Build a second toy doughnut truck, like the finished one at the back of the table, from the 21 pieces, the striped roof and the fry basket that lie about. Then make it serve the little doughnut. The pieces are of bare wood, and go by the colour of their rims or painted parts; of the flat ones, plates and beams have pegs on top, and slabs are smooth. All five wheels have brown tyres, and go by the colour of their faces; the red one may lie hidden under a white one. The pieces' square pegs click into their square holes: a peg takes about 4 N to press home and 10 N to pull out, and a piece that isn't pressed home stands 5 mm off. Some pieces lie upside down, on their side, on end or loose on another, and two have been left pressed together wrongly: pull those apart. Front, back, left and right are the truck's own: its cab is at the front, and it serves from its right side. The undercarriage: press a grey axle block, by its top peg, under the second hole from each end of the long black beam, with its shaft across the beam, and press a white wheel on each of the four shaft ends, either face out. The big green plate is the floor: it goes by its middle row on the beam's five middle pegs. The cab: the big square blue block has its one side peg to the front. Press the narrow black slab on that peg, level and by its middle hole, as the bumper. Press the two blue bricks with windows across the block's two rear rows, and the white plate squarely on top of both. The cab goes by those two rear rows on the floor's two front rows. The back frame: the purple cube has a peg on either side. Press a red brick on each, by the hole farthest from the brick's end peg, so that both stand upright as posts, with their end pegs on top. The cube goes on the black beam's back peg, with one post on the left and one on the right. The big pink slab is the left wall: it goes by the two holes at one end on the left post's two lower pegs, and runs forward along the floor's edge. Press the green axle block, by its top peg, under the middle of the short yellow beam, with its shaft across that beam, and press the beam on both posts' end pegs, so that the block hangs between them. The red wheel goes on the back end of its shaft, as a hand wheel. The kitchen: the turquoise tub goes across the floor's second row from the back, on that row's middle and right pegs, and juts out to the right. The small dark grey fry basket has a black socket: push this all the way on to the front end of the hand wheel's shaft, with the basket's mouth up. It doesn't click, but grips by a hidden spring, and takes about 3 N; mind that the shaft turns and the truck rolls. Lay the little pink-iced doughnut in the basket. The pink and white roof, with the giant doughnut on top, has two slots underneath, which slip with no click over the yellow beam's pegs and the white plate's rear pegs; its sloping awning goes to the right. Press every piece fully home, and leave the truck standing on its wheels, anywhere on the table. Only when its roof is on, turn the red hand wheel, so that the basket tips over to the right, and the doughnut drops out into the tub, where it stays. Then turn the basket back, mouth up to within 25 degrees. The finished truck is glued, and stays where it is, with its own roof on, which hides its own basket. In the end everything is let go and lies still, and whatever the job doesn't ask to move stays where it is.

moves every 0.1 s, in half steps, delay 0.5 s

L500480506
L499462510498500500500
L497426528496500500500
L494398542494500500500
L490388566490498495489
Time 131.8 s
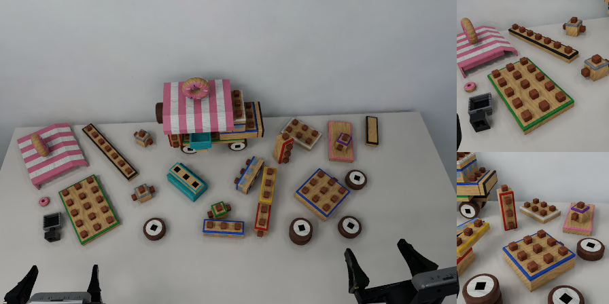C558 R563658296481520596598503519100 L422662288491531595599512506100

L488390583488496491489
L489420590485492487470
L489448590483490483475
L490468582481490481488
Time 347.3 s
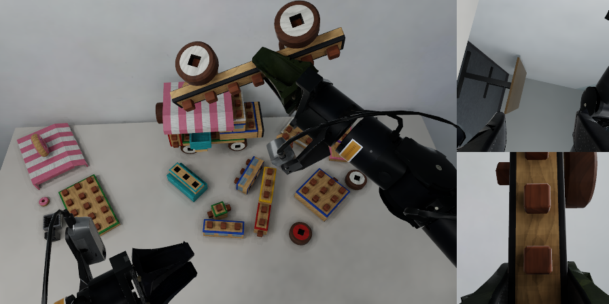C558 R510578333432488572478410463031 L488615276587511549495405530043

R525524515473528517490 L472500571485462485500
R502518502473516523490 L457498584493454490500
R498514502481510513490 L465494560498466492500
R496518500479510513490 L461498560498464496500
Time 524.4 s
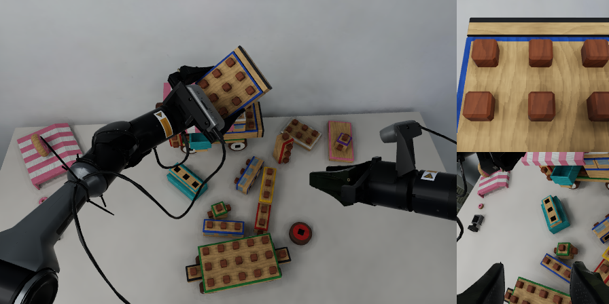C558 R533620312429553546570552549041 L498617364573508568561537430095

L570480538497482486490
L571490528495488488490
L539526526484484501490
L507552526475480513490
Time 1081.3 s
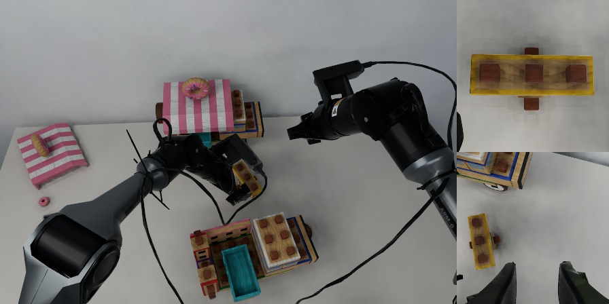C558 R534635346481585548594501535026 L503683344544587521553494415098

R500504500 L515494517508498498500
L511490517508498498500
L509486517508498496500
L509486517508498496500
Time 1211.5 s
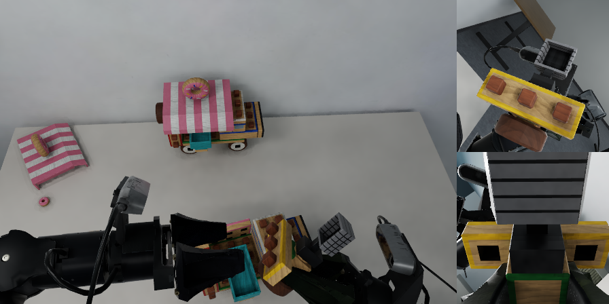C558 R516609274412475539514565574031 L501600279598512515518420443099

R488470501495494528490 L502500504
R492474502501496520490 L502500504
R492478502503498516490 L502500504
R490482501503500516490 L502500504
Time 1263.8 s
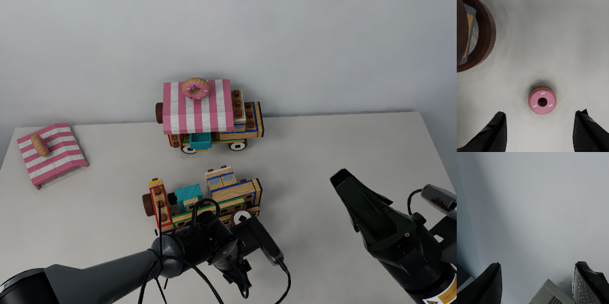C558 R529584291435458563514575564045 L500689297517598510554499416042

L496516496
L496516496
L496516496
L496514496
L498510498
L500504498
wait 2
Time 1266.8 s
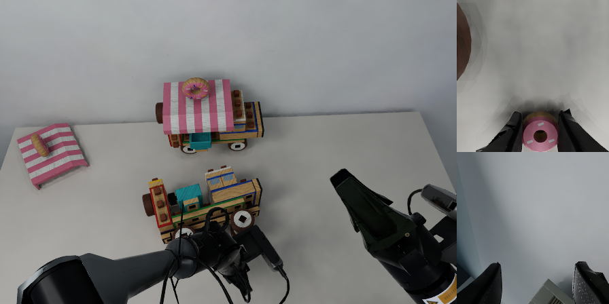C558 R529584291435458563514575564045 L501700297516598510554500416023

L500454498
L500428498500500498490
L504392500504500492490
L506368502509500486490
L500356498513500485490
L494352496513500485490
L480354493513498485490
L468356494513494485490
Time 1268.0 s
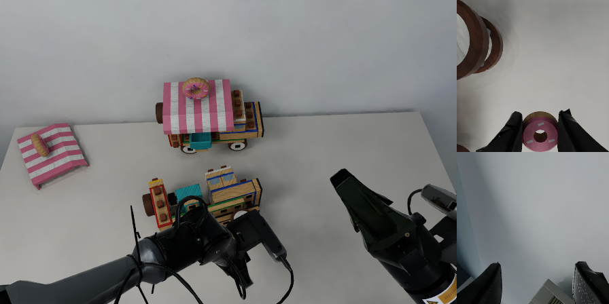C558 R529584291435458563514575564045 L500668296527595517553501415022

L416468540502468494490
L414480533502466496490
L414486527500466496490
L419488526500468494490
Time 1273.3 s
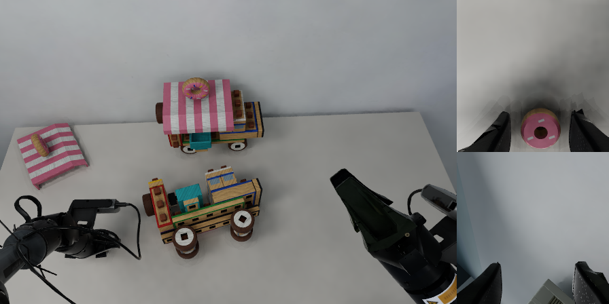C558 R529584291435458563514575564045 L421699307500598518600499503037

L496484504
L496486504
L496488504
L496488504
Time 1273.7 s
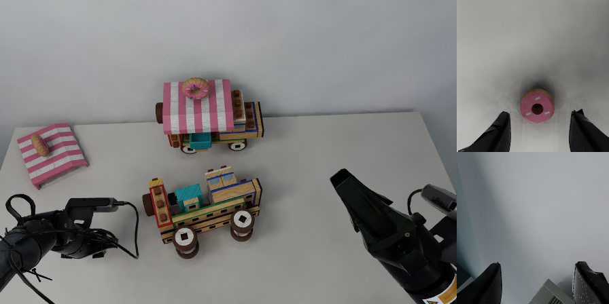C558 R529584291435458563514575564045 L422695306500598517600499503037

L496488504
L496488504
L496488504
L498490504
L498494502
L500496502
hold
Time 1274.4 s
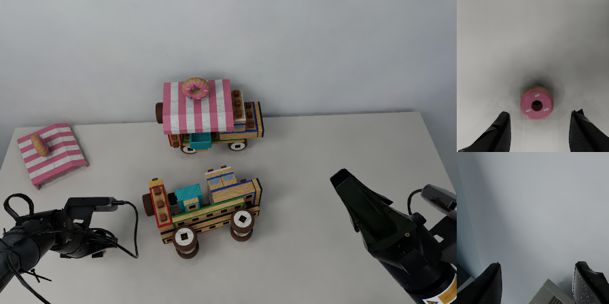C558 R529584291435458563514575564045 L421694306500598518600499503037

hold
hold
L505486510504508500505
L513476519506516502505
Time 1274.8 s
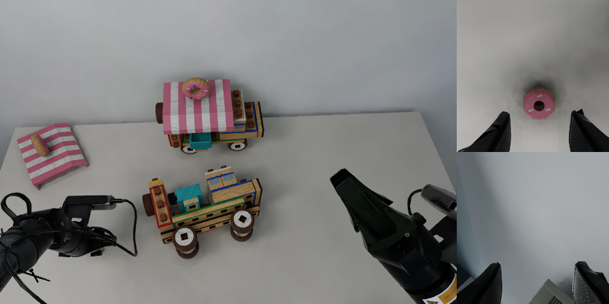C558 R529584291435458563514575564045 L421693306500598518600499504037

L522454529508528504512
L532440536510538507510
L529452526508532506505
L531452522508534506510
L535450520508540508510
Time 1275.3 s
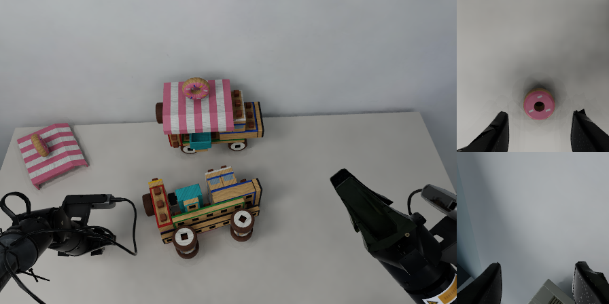C558 R529584291435458563514575564045 L421691308500598520600499503041

L539448520507548510512
L541452518507550512508
L537464512503550514500
L536474508501550514500
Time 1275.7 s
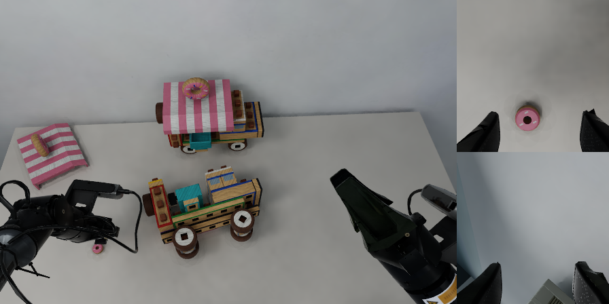C558 R529584291435458563514575564045 L425683313501597524599502486055

L534482506501550514500
L534486504499550514500
L536488504499550516500
L534490502499550516500
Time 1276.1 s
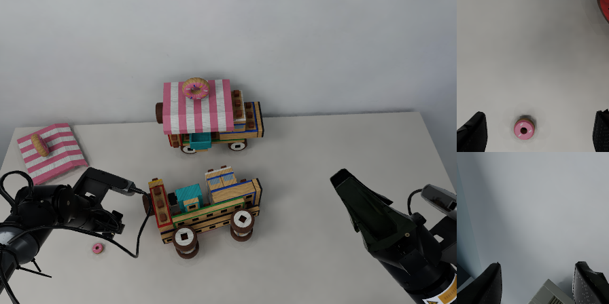C558 R529584291435458563514575564045 L432674316502596528591510459067

L534492502499550516500
L534494502499550516500
R500478498502500502506 L536494502499552516500
R502458498504500504506 L534496500497552516500
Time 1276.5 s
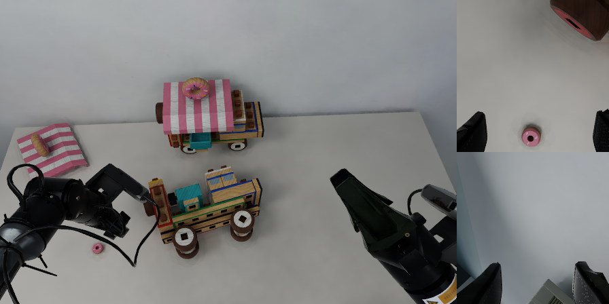C558 R529584291435458563514575564045 L436671317503596528578515440067

R504434496508500506514 L530498500497546514500
R504426496508500508512 L528500497497540514500
R502428496506500508506 L526502499497536512500
R498426498506500504515 L524502499495534512500
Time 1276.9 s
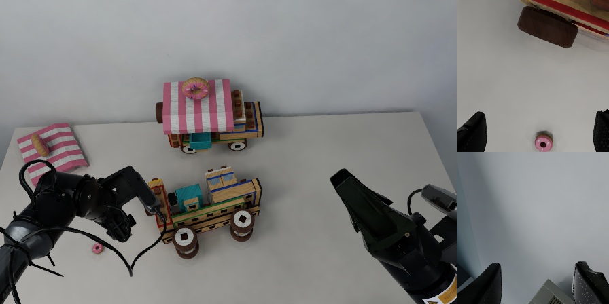C558 R529583291435458563514575565047 L441668318503596529558522422067

R496426502506500504515 L524502499495534512500
R494424502506500502507 L524502497497534512500
R477428513504500496500 L526502497497536512500
R463434526503502490500 L526502497497536512500
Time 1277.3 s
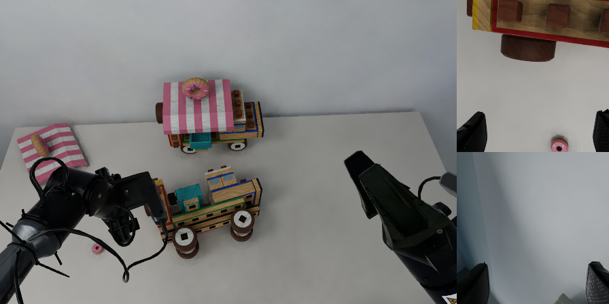C558 R531568289439448560509571570065 L446666318502596529535526410067

R454444532501502486500 L526500497497536512500
R444492541491502476500 L528500496497540514500
R439532547482502467500 L530498496497544514500
R452542537482502471500 L522502495497532512500
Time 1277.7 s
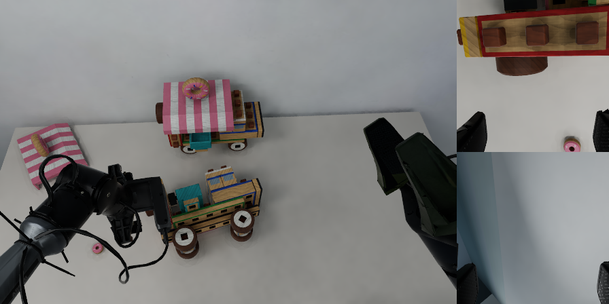C558 R531553290441443558507568573075 L450665318502596529518528406067

R456562534478500469500 L524502495497534512500
R460572530474500467500 L528502494497538514500
R460584530470500464500 L534498494497548516500
R460592532468500462500 L534498492497550518500
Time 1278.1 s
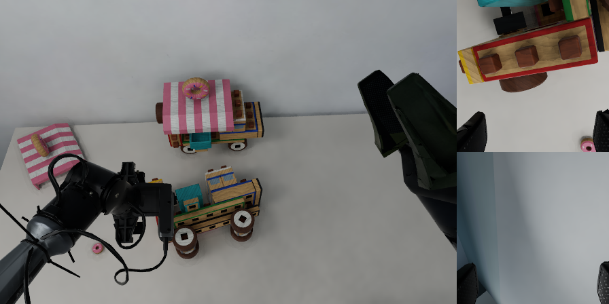C558 R525549295438450560514568572075 L453663318502596529499529404067

R450578541474502461500 L532498492497548518500
R439560551480502463500 L530498492497544516500
R446540545486502469500 L524502493497536514500
R443534547490500471500 L524502493497532512500
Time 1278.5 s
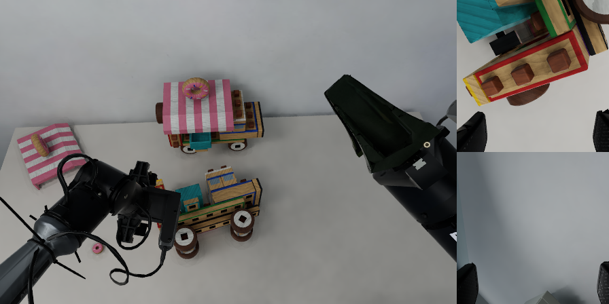C558 R519558300431469566526573562075 L457662318502596529479529407067

R437534551492500472500 L524502493497532512500
R435528553494500472500 L524502493497534512500
R435542553490500467500 L524502491499536514500
R439554551490500463500 L527502489499538516500
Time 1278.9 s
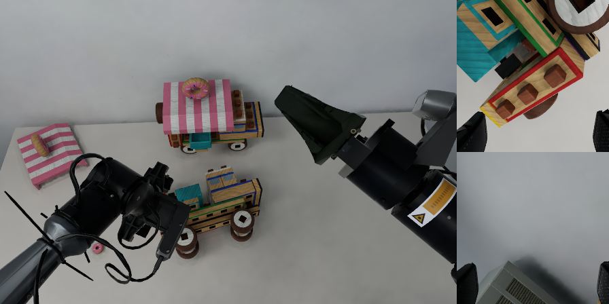C558 R511568308428491569542573553075 L462660317502596529456527414067

R450556543490500465500 L525504489497534514500
R454564542488500465500 L525510487495536514500
R456568540488500465500 L525516483495536516500
R462562532488500469500 L523518485495532516500
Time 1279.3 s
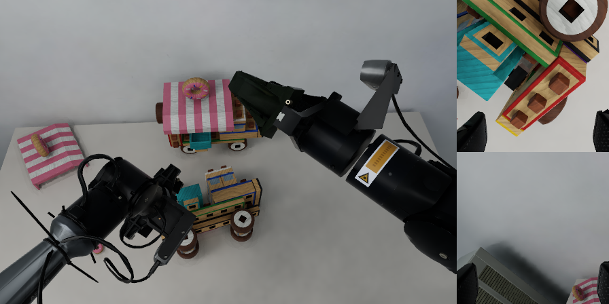C558 R501572317429505570553569550075 L465658316502595530441525423067

R464568530488500467500 L523526479493534516500
R466572530486500465500 L523534475491536518500
R471564524488500469500 L519534475491532516500
R473572525486500467500 L516542471489532517500
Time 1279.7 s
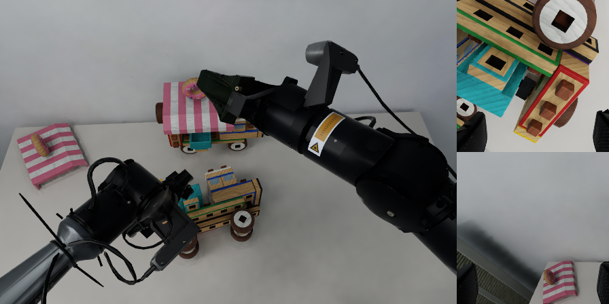C558 R493581325431522569565561545075 L469658314501595530427521435067

R475576525486500465500 L514550467487532519500
R479566521488498469500 L510548468487528519500
R481574519486498467500 L507548472489526517500
R483580517486498465500 L505548476489522515500
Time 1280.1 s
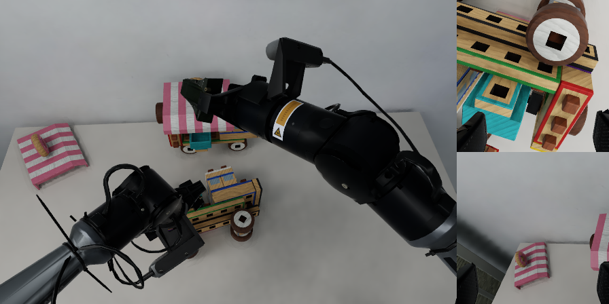C558 R488591331437538568575553540075 L473659312500596528416516448067

R485570513488500469500 L503544480491518512500
R489578509486500469500 L503540488494512508500
R494584506484500467500 L500536494496508506500
R496576502486498469500 L502532498498508504500
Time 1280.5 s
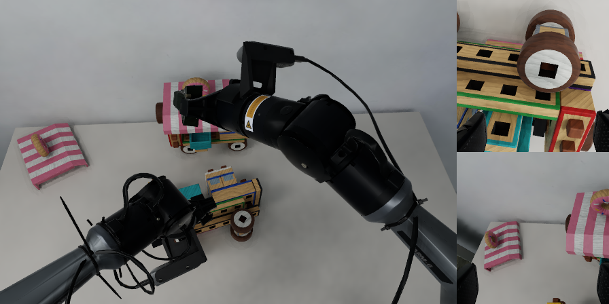C558 R484603336445554564583542536075 L475665307496597524408506461067

R502582496484498469500 L502526498498506504500
R506586492482498471500 L502522496496506504500
R509584488482498471500 L502520496496506504500
R515588483481498473500 L502518496496506504500
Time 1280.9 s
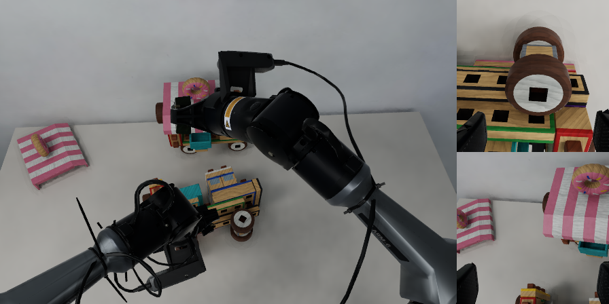C558 R482614339454565560589532533075 L474668306494597522406503465067

R521592477481498473500 L502516494
R526594471481498473500 L502516496
R519568477485498479500 L502516496
R521568473485498479500 L502516496
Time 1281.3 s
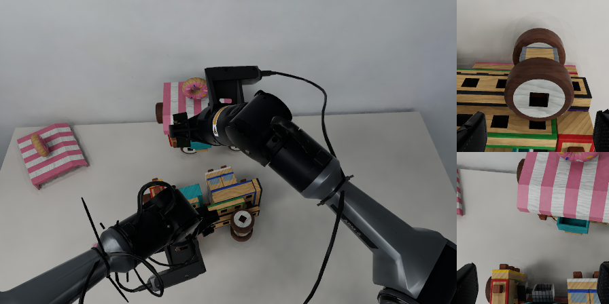C558 R483627339464576554593521531075 L474670306494597522406502466067

R526568469485498479500 L502516496
R528572467483498479500 L502516494
R523554473487498483500 L502514496
R521540475491498487500 L502510496
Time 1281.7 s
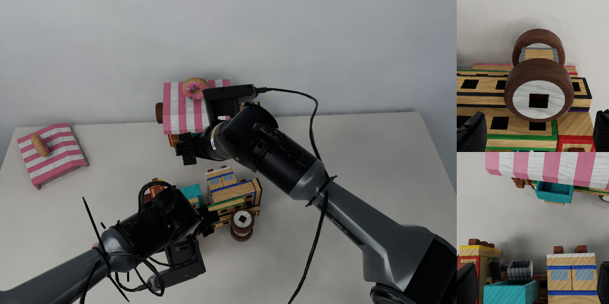C558 R486640336474584547595513529075 L474670306494597522406502466067

R519536475491498487500 L502508496
R519534477491498489500 L500506496
R515526479492498492500 L500506496
R515522481494498492500 L502506496
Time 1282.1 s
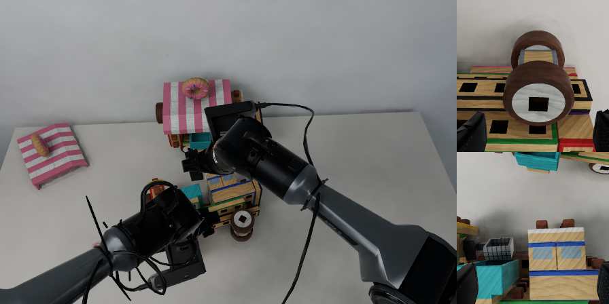C558 R490650333482590540595506529075 L474671306493597521406501467067

R511514483496498494500 L502504496
R511510485496498494500 L502504496
R509510484496498494500 L502504496
R511514485496498494500 L502504496
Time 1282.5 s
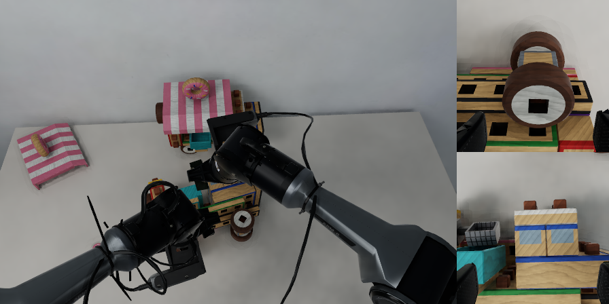C558 R492654331486592537596503529075 L474671306493597521405500467067

R513516483494498494500 L502504496
R511512485496498494500 L500504498
R507506488
R505502488
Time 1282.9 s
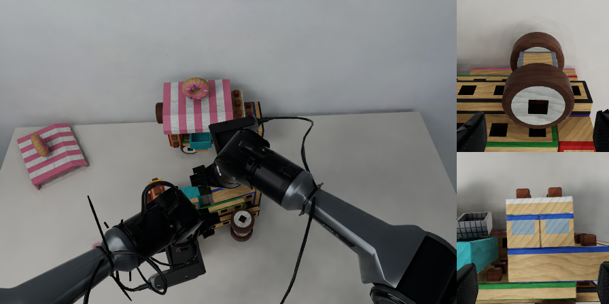C558 R493656330487593535596502529075 L474671306493597521405500467067

R505500490
R505500490
R505500490
R505500490
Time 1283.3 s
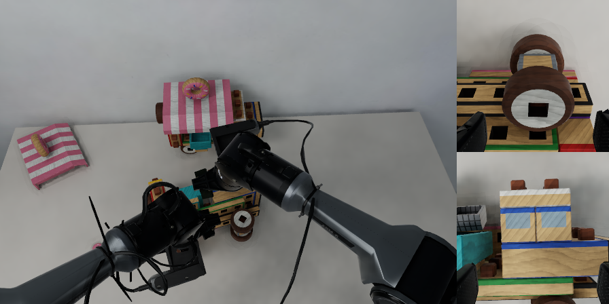C558 R494658329489593534596501529075 L475671305493598521405500468067

R505500488
R505500490
R505500490
R504502492
R504502492
R502502492
R502502492
R502502492
R502502492
R504502492
R504502492
R502500494
R502500494
R502500494
R502500496
R502500496
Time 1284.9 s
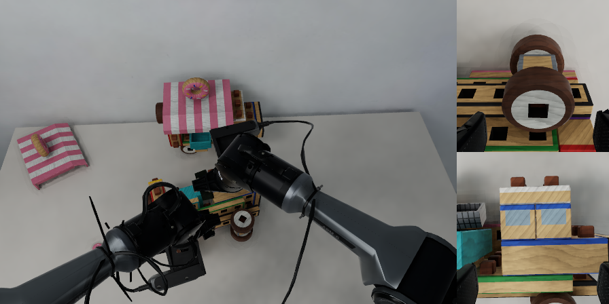C558 R495658329489594534596500530075 L475672305493598521405500468067

R504500496
R502500496
R506498498502500500500 L500504502
R510494501506500500500 L500510502
R516490505512500503500 L500520504
R516484509516500507500 L500526504
R510486509514500507500 L500520504
R508488508512502507500 L500518506
R506490506510502505500 L498516508
R508492506508502504500 L496516508
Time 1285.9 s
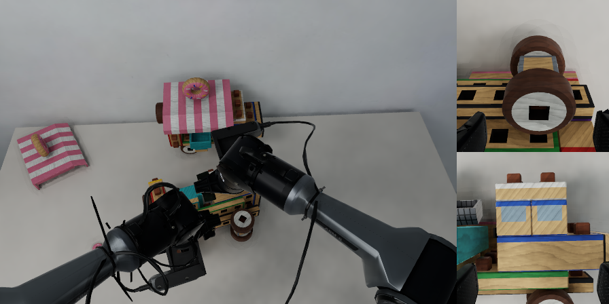C558 R496658328490593536595499530075 L475673305493598521405500468067

R506492506508502504500 L496516508
R506492504508500504500 L496516508
R502494504506500504500 L498512506
R500496504 L496508506
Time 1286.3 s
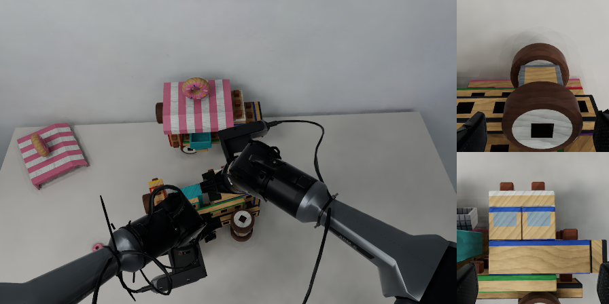C558 R498656329488590542595499531075 L475677306493598520405500469067

R500496502 L496506506
R500498502 L496504506
L496502504
L496500504502498500460
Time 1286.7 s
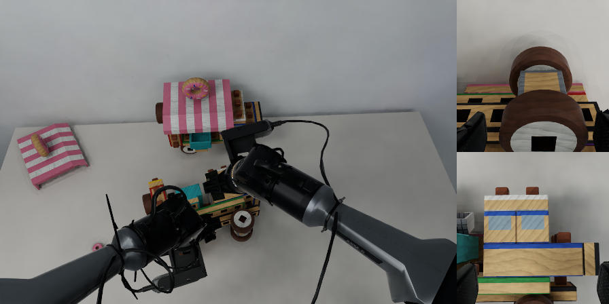C558 R499655329487589545595498531075 L475679306494598520405500469067

L496500504502498500460
L496500504502498500460
L498498504502498500460
L498498504502498500460
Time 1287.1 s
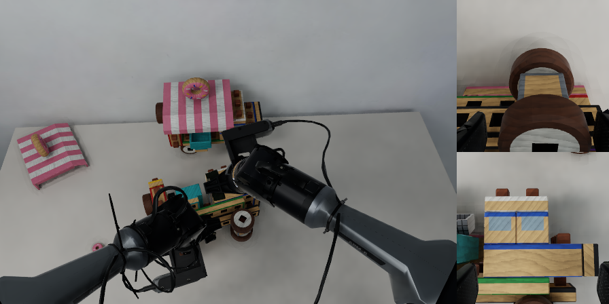C558 R499655329486588545595499531075 L475680306494598520405500469067

L498498504502498498460
L498498504
L498498504
L498500504
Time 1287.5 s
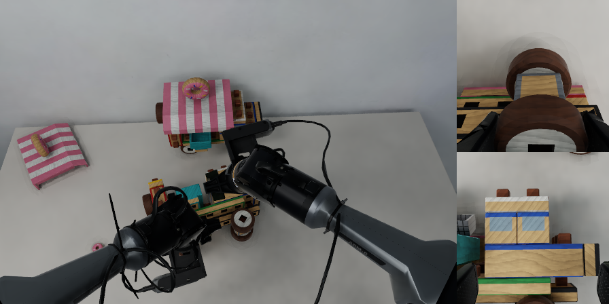C558 R499655329486588545595499531075 L475680306493598520405500469051

L498498504
L498498504
L498498504
L498498504
L498498504
L498500504
L498500504
L500498504
L500500504
L494508496498498502490
L491516487494496506490
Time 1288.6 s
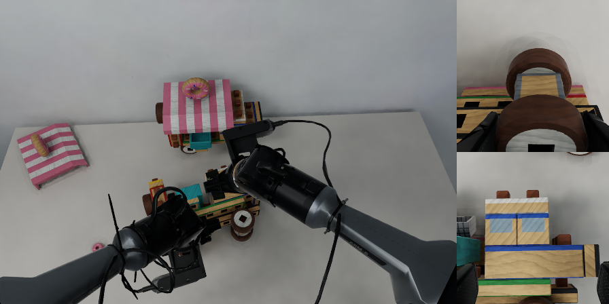C558 R499655330486588545595500531075 L475680306494598520405500469051

L485526475488496507490
L480534465483496511490
L480534465483498511490
L484532467489498511490
L488530469495498512490
L488530469499498512490
L488530471501498512490
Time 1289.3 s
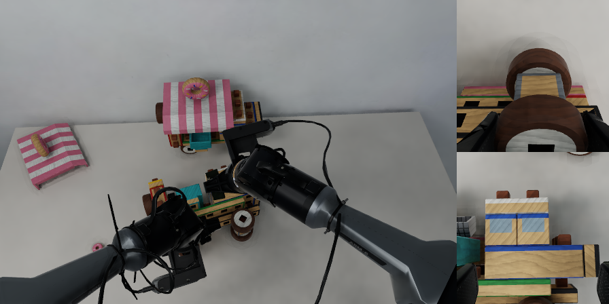C558 R499655330486588545595500531075 L475680306494598520405501469051

L490530471503498512490
L491528474505498512490
L491528474507498510490
L491526476505498510490
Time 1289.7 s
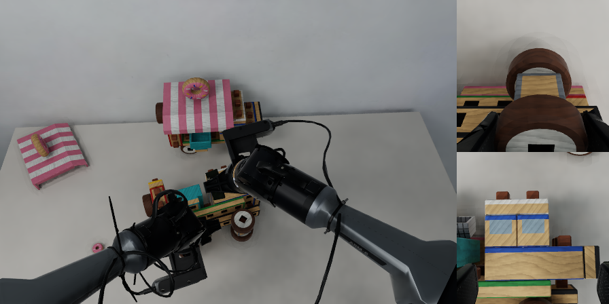C558 R499655330486588545595500531075 L475681306493597523405501468051

L491524477505498510490
L491524479505498510490
L491524479507498510490
L493524480509500511490
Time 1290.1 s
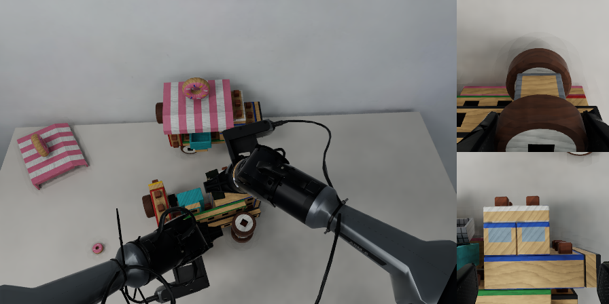C558 R499655330486588545595500531075 L475681304491595530405501468051

L493522480509500511490
L495522482508498508490
L495520484508498508490
L497518486508498508490
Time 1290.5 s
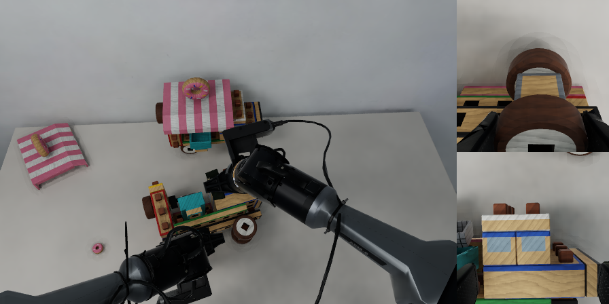C558 R499655330486588545595500531075 L476682303489592537405501468051

L497518486510500509490
L499518486510500509490
L501516488510500509490
L501514490510500509490
